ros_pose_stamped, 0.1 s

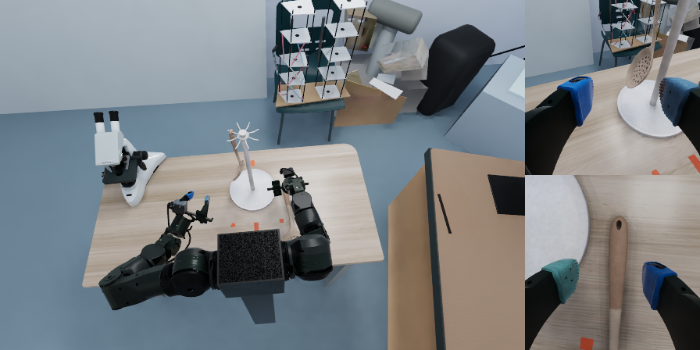R 393 -159 86, 47 3 -88, 4 -100 -1, 55. L 296 170 269, 89 -43 -17, -43 -90 4, 54. Camera -174 -26 1219, 49 -3 -87, -11 -99 -2
right_pose: {position: {x: 0.3933, y: -0.1593, z: 0.0862}, orientation: {x: -0.970, y: -0.020, z: -0.243, w: 0.008}}
right_gripper: {position: 0.0552}
left_pose: {position: {x: 0.2963, y: 0.1697, z: 0.2695}, orientation: {x: 0.747, y: -0.157, z: 0.627, w: 0.157}}
left_gripper: {position: 0.0542}

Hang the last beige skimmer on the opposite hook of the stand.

right_pose: {position: {x: 0.3921, y: -0.1632, z: 0.0612}, orientation: {x: -0.970, y: -0.015, z: -0.242, w: 0.005}}
right_gripper: {position: 0.0488}
left_pose: {position: {x: 0.2950, y: 0.1692, z: 0.2675}, orientation: {x: 0.749, y: -0.157, z: 0.624, w: 0.158}}
left_gripper: {position: 0.0547}
